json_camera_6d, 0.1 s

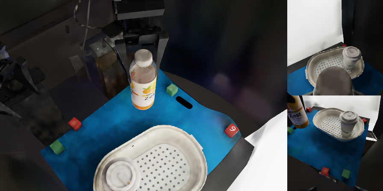R -297 21 577, 75 56 36, -36 79 -49, 74. L 0 -45 552, 15 98 -12, -98 14 -10, 61. Camera 670, 0 -54 -84
{"right": {"position": [-0.297, 0.021, 0.577], "rotation": [0.554, -0.234, -0.799, -0.364, 0.795, -0.486], "gripper": 0.074}, "left": {"position": [0.000, -0.045, 0.552], "rotation": [0.080, -0.130, -0.988, -0.985, 0.143, -0.099], "gripper": 0.061}}

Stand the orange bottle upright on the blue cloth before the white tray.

{"right": {"position": [-0.297, 0.021, 0.577], "rotation": [0.554, -0.235, -0.798, -0.363, 0.795, -0.486], "gripper": 0.074}, "left": {"position": [-0.010, -0.038, 0.588], "rotation": [0.068, -0.139, -0.988, -0.987, 0.134, -0.087], "gripper": 0.055}}
